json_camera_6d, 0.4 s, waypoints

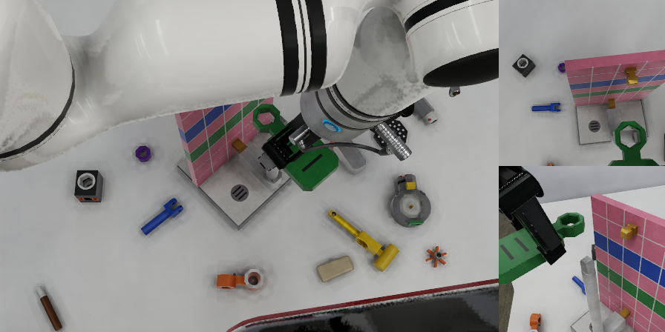R 119 -78 686, -74 34 58, -6 -89 44, 35. L 42 -25 585, -17 16 97, 75 -62 23, 46. Camera 831, 0 -36 -93
{"right": {"position": [0.119, -0.078, 0.686], "rotation": [-0.672, -0.295, -0.679, -0.056, -0.894, 0.444], "gripper": 0.035}, "left": {"position": [0.042, -0.025, 0.585], "rotation": [-0.636, -0.771, 0.016, 0.753, -0.616, 0.229], "gripper": 0.046}}

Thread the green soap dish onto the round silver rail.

{"right": {"position": [0.120, -0.078, 0.687], "rotation": [-0.674, -0.293, -0.679, -0.059, -0.894, 0.444], "gripper": 0.035}, "left": {"position": [0.054, -0.031, 0.587], "rotation": [-0.525, -0.851, 0.023, 0.835, -0.510, 0.204], "gripper": 0.000}}
